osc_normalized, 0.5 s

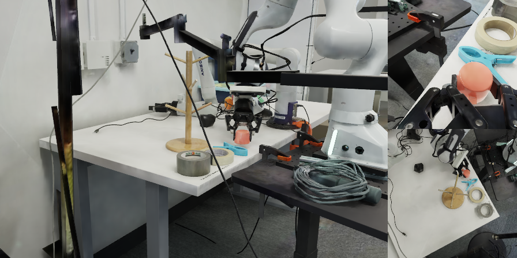R 362 40 39, -49 61 -62, 76 64 3, 53. Camera -438 1035 391, 71 -66 -25, -68 -73 1

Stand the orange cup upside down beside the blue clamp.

[0.000, -0.002, -0.001, 0.000, 0.004, 0.000, 0.69]
